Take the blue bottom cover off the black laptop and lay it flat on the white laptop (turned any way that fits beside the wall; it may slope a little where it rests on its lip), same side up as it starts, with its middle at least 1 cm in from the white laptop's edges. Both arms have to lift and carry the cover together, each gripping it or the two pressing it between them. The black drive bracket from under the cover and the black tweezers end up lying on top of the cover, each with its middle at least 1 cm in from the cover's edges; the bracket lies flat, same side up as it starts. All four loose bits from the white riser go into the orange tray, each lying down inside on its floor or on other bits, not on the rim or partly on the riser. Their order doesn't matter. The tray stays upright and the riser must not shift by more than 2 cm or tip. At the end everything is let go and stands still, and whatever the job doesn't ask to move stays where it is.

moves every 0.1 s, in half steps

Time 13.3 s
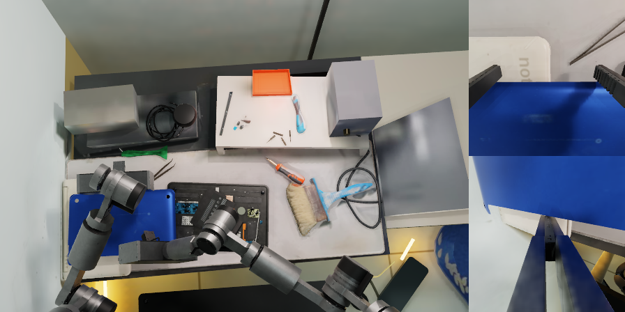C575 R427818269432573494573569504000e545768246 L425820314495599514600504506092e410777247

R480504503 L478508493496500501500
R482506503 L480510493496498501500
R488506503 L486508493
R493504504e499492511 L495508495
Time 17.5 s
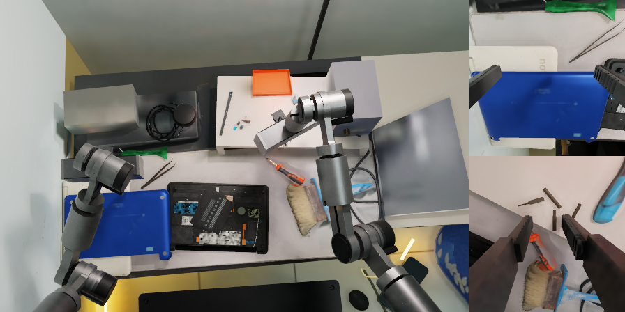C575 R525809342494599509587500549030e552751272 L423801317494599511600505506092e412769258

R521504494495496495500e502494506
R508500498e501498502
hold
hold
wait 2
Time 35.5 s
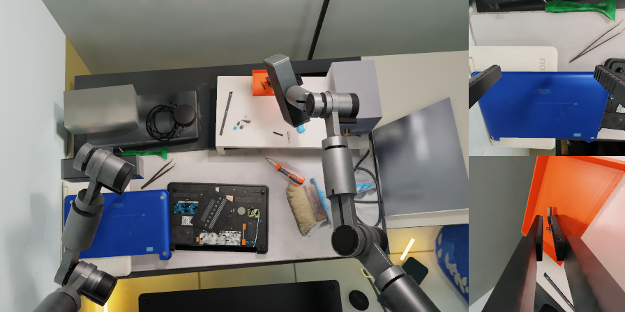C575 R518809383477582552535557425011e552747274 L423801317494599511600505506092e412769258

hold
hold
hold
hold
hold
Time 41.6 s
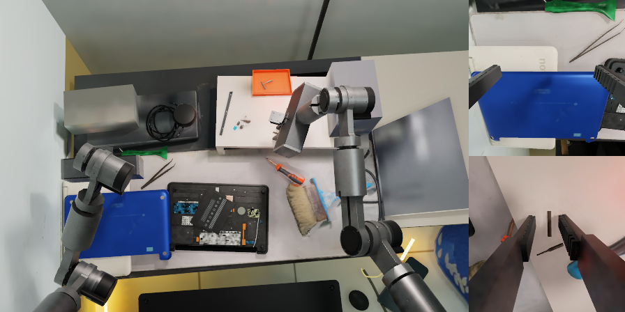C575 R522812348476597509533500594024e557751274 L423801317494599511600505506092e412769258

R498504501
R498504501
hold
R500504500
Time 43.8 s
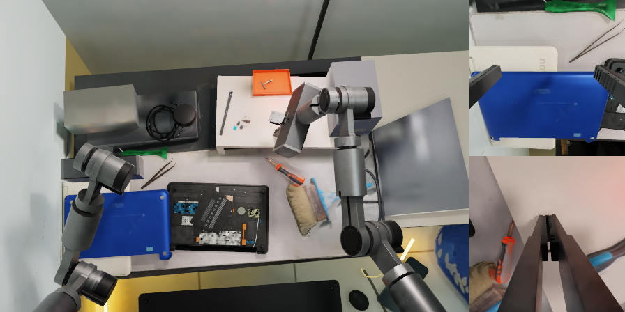C575 R522811347476597508533500594003e557751275 L423801317494599511600505506092e412769258

R506432498
R502456499
R500490500
hold
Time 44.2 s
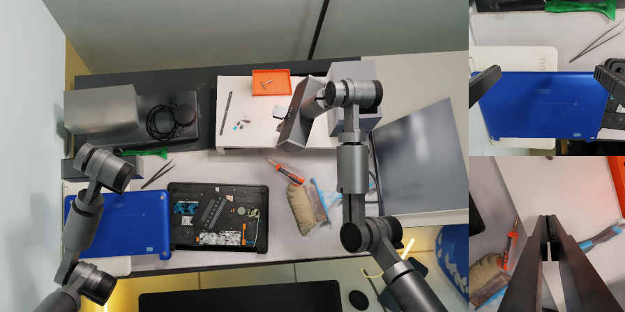C575 R523803348476597509533499594003e556749276 L423801317494599511600505506092e412769258

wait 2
R498500509502504501498e498500499
R496504534507516502498e493496498
R494508564514528505498e489490497
R495508584519536508498e484490496
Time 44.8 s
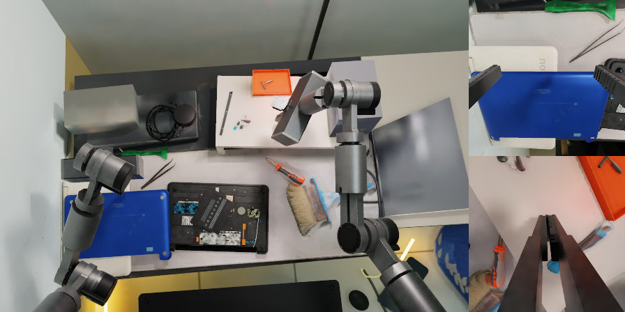C575 R522805358475595520548494588003e554748275 L423801317494599511600505506092e412769258

R495506592521542511498e482488494
R493504593524542512498e480488493
R493502583521538511498e482486494
R491500568520532511498e484486496
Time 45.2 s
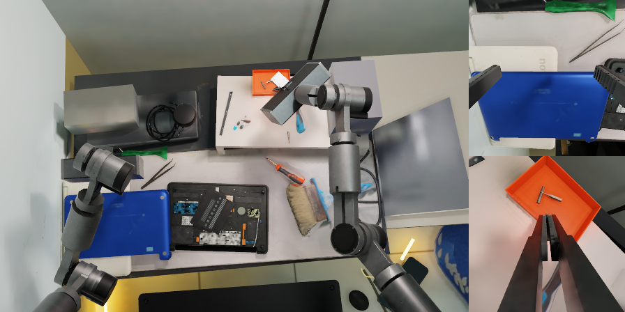C575 R521805377477587543573486567003e551745274 L423801317494599511600505506092e412769258

R491498552515524511498e489490497
R495498528508514506498e494494500
R499498511e498498501
hold
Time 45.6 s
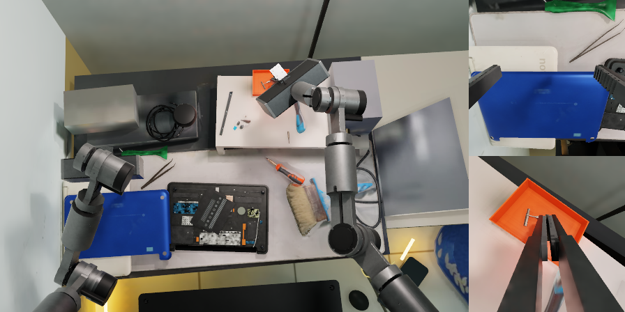C575 R520805382478584550579486560003e549744274 L423801317494599511600505506092e412769258

hold
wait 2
R500512500e502504499
R500532500e508510500
R500536500e510510499
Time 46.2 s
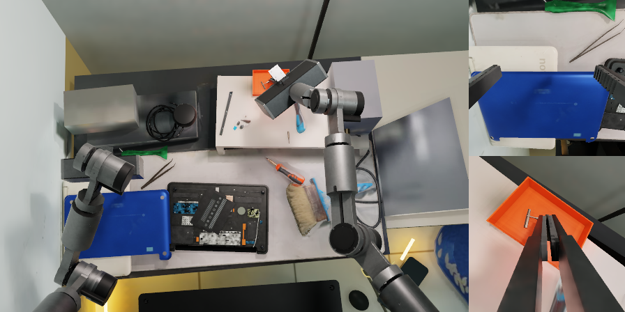C575 R520807383477583550579485560003e550745274 L423801317494599511600505506092e412769258

R499518498e504506499
hold
hold
hold
hold
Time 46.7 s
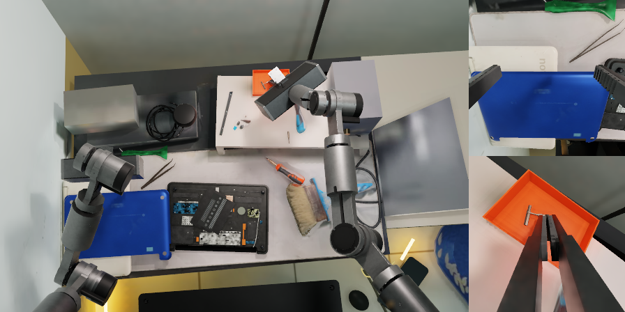C575 R520810382477584550579486560003e550745274 L423801317494599511600505506092e412769258

R500500500500500500514
R500500500500500500509
hold
hold
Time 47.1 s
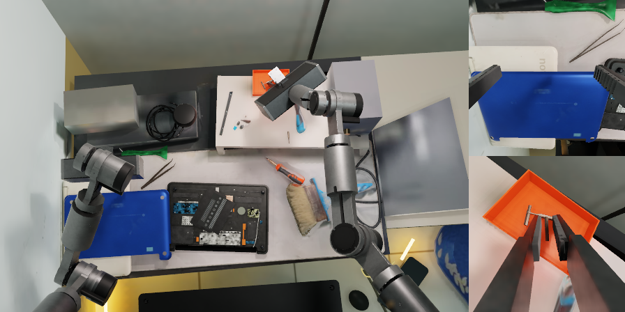C575 R520810382477584550579486560012e550745274 L423801317494599511600505506092e412769258

hold
hold
hold
R500480500500500500518
R500456500500498500518
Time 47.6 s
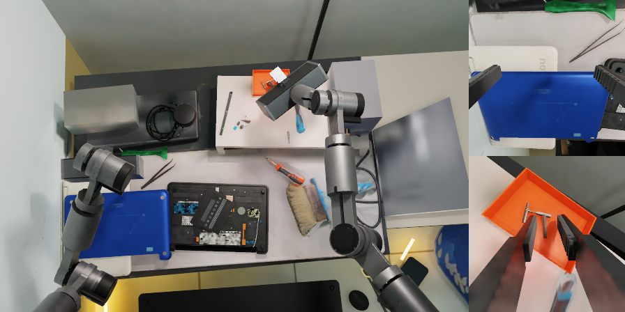C575 R520808382478584549579486560025e550745274 L423801317494599511600505506092e412769258

R500446500500500500508
R500440500
R500466500
R498492501
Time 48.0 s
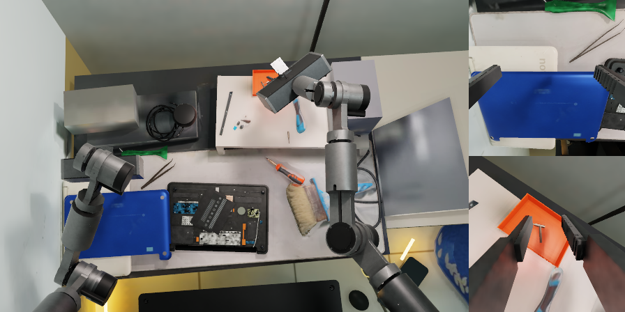C575 R520797383478583550579486559030e548742274 L423801317494599511600505506092e412769258

hold
hold
R503502497498502501500e500500500
R506508484492506502500e501504498
R508512469486514502500e501510496
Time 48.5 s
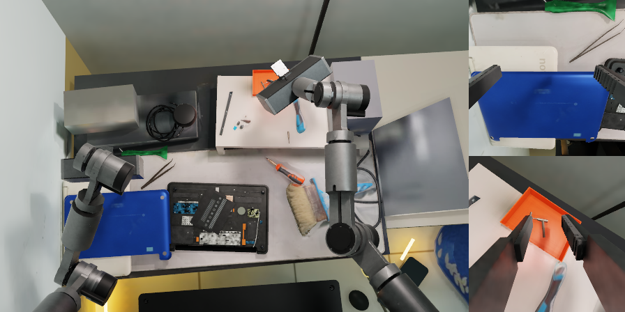C575 R521799380479586547582489557030e548742274 L423801317494599511600505506092e412769258

R513516455480522503500e500512494
R516520444478528504500e500516492
R518522433475532500500e501520489
R518520427473534499500e502518491
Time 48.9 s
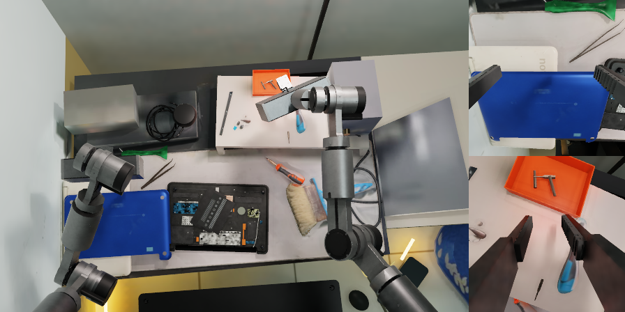C575 R524803369486592537591498541030e548745272 L423801317494599511600505506092e412769258

R520516427475534498500e502518491
R519514429479534497500e501520489
R518512433480532495500e501518489
R516508442484528494500e502514493
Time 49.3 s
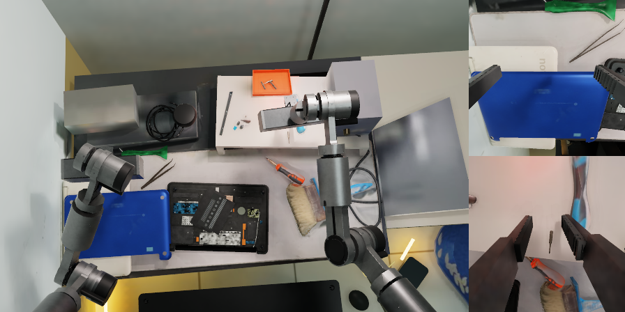C575 R528806352497598521599501512030e548749270 L423801317494599511600505506092e412769258

R511506456489522497500e502512493
R506504474493512498500e501508496
R502500491e500502500
hold
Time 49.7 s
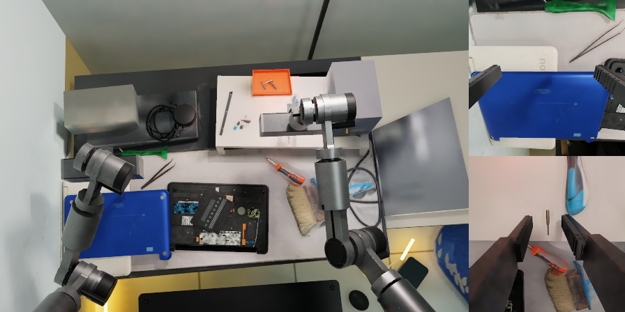C575 R530807347500598517600499504030e549750269 L423801317494599511600505506092e412769258

hold
hold
hold
R501502502500500500484
R502504501500502500484
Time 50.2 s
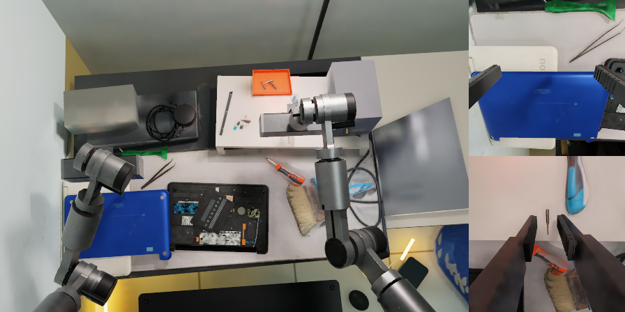C575 R530807347500599517600499503018e549751269 L423801317494599511600505506092e412769258

R502506501500502500493
R501508502
R501508502
R501506502
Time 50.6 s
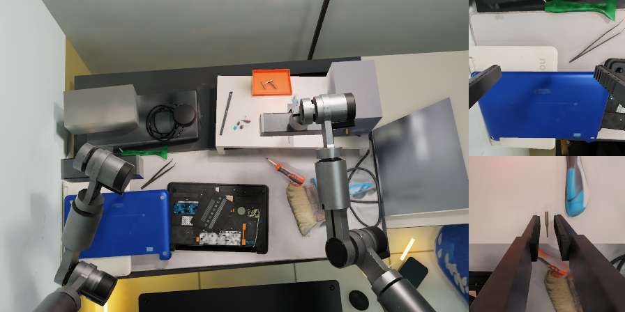C575 R530808347500598517600499503014e549751269 L423801317494599511600505506092e412769258

R501506502
R500504500
R500504500
R501506502
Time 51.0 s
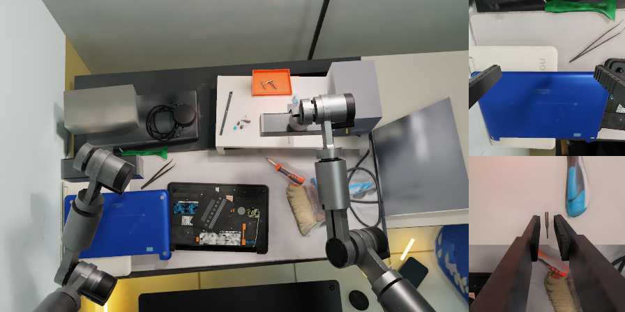C575 R530809347500598517600499503014e549751269 L423801317494599511600505506092e412769258

R499506502
R500506500
R500506500
R501506502
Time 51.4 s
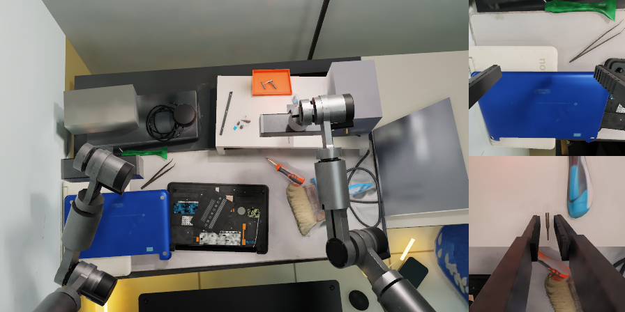C575 R530810347500598517600499503014e549751269 L423801317494599511600505506092e412769258

R501506502
R501506502
hold
hold
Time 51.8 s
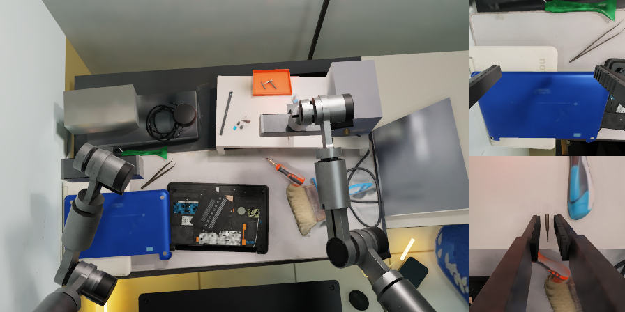C575 R530811348500598517600499503014e550751269 L423801317494599511600505506092e412769258

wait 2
R500502500
R500504500
hold
R500504500
R498506501
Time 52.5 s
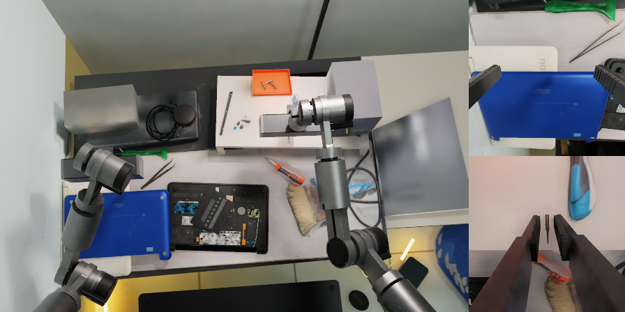C575 R530812348500598517600499503014e550751269 L423801317494599511600505506092e412769258

R498504501
R501504502
R501506502
hold
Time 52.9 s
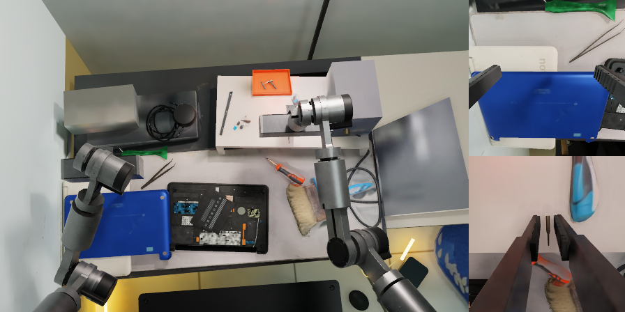C575 R530813348500598517600499503014e550751270 L423801317494599511600505506092e412769258

R500504500
R500506500
hold
R500500500
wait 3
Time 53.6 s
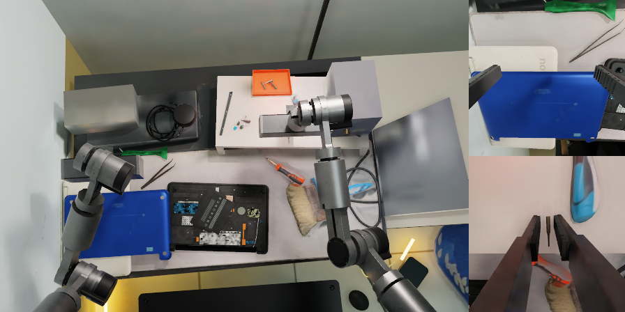C575 R530813348500598517600499503014e550752270 L423801317494599511600505506092e412769258

R500500500500500500486
R500500500500500500486
hold
hold
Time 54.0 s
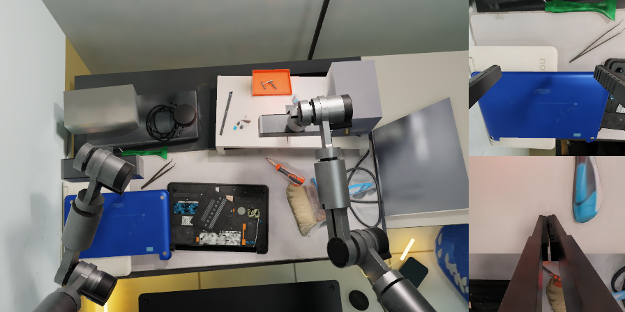C575 R529813348499598518600500503003e550752270 L423801317494599511600505506092e412769258

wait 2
R499492498
R501484498
R499456496
R499430496
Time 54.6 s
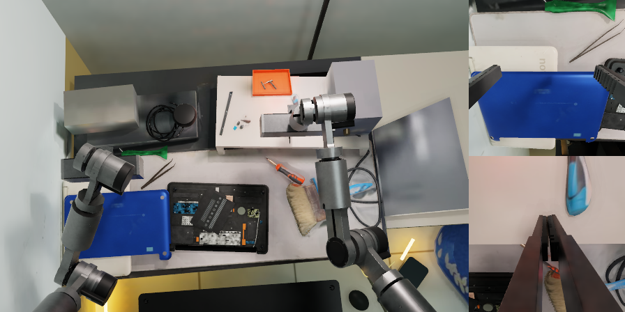C575 R530810347500599516600500502003e550751270 L423801317494599511600505506092e412769258

R498456501
R498490501
hold
hold
R498500509502494499498e502500501
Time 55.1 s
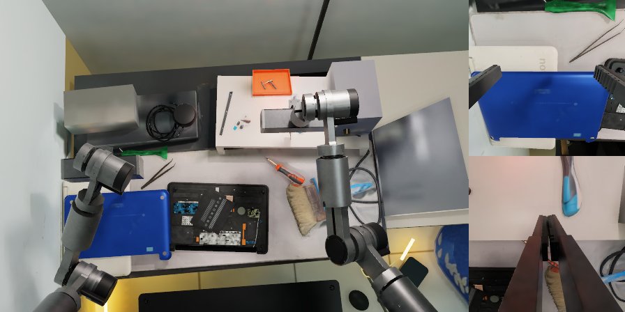C575 R530803348500598518600500502003e549749271 L423801317494599511600505506092e412769258

R494504534510482499498e507502504
R488508567522466498498e514508507
R483508587530454496498e521510509
R482506598533450493498e524508512
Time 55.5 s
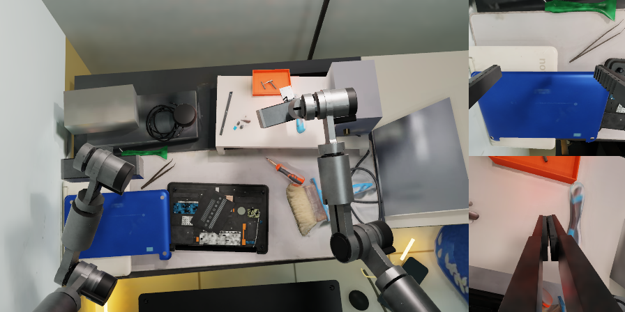C575 R526805363495594534595493532003e552750272 L423801317494599511600505506092e412769258

R482502600535450491498e524506512
R485498593534454489498e524508512
R489494577532462488498e523508509
R492494558524470490498e518508506
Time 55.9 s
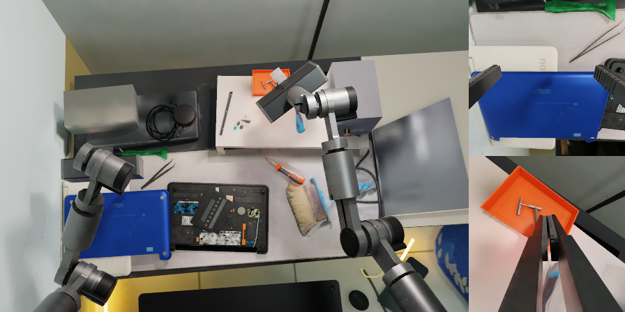C575 R523804381488584553578475557003e557752274 L423801317494599511600505506092e412769258

R496496534515482494498e511504503
R499498513506496498498e504502501
hold
hold
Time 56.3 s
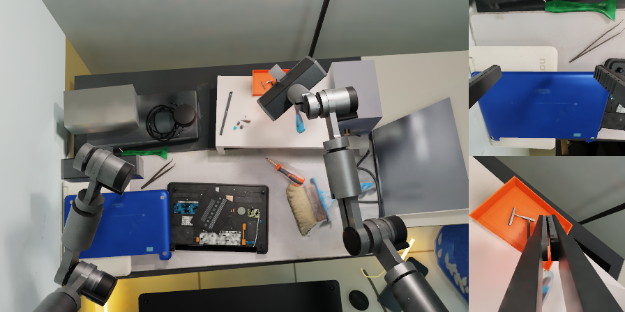C575 R523804384487581557574470560003e558752275 L423801317494599511600505506092e412769258

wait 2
R500512500e502502499
R501532502e506508498
R500536500e505508497
R500518500e501504498
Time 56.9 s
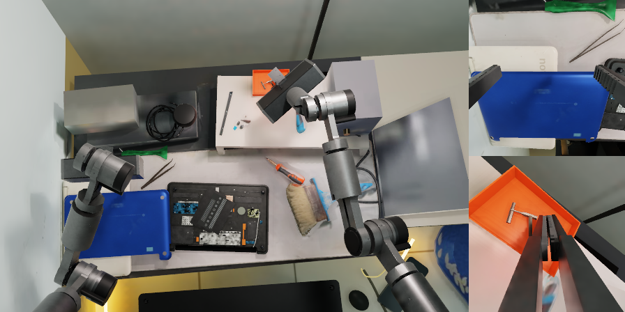C575 R523809385487581557574470560003e559753275 L423801317494599511600505506092e412769258

hold
hold
hold
hold
R500500500500500500514
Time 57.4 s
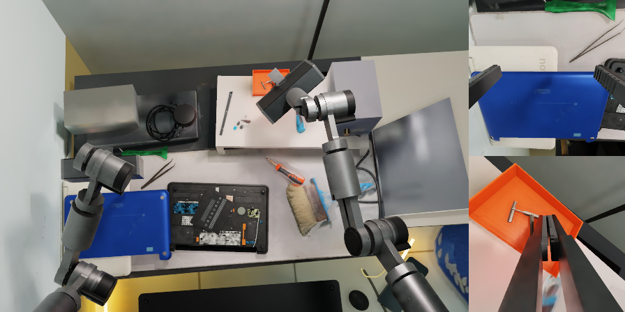C575 R523809384487581556575471560003e559753275 L423801317494599511600505506092e412769258

R500500500500500500510
hold
hold
hold
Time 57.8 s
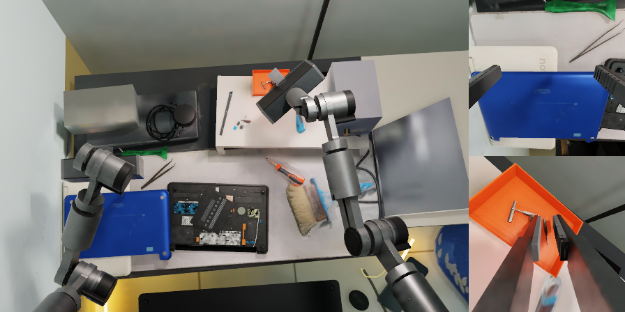C575 R523809384487581556575471560013e559753275 L423801317494599511600505506092e412769258

hold
hold
R500478500500500500517
R499456498500500500517
R500446500500500500540
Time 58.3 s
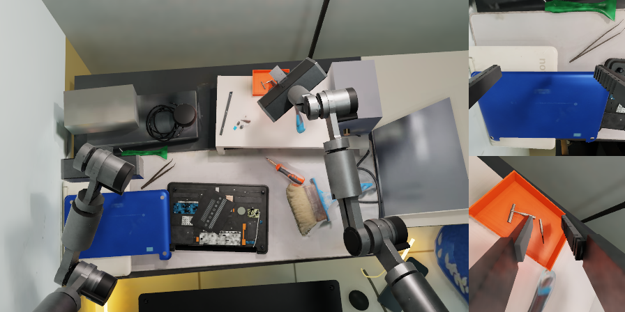C575 R523804384487582556575471560035e558752275 L423801317494599511600505506092e412769258

R500442500500498500535
R500466500500500500524
R500492500500500500510
hold
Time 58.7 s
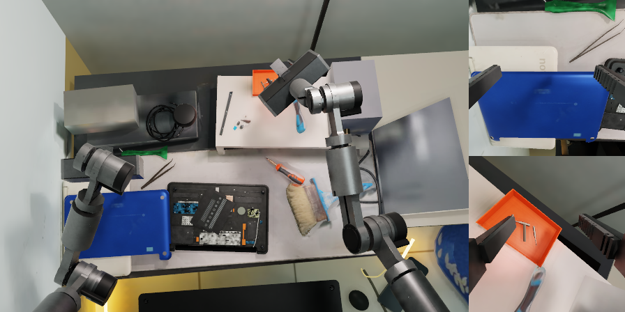C575 R523797385487581557574470560064e557750276 L423801317494599511600505506092e412769258

hold
hold
L527512499496508499500e511498501
L596540489491526498500e536500497
L674568469489546499500e565504487
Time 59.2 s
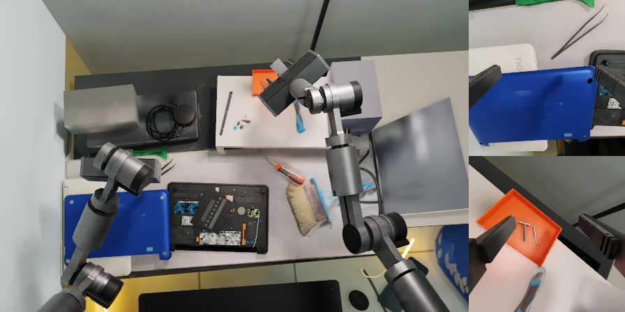C575 R523797385487581557574470560064e557750276 L432806316496600508600504497092e415769258

L714582442487558497500e582502481
L715576421489558497500e585498478
L678558421493546498500e573494479
L610532447495528497500e546494488
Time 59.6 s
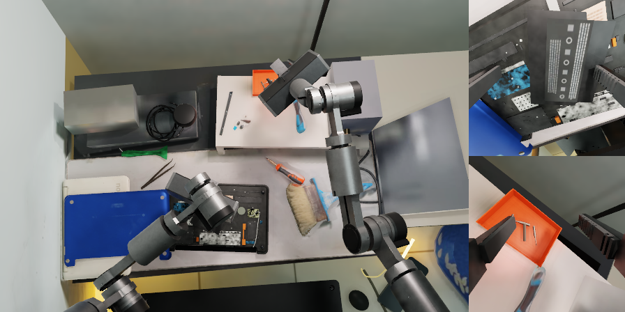C575 R523797385487581557574470560064e557750276 L479822300500600501590500455092e433768254

L542510479498512499500e519496495
L507502496
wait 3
L498500501
L496502501
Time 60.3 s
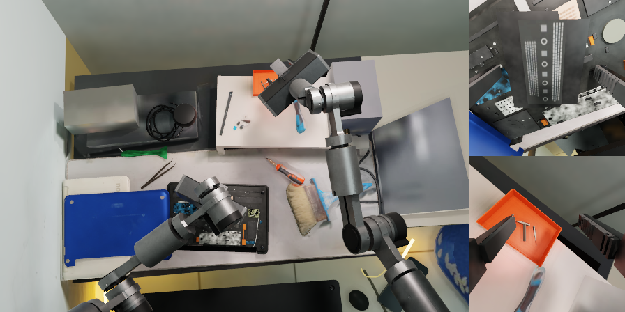C575 R523797385487581557574470560064e557750276 L482823299500600500588500453092e435768253

L496502501
L496502501500498500500
L496502501
L496502501
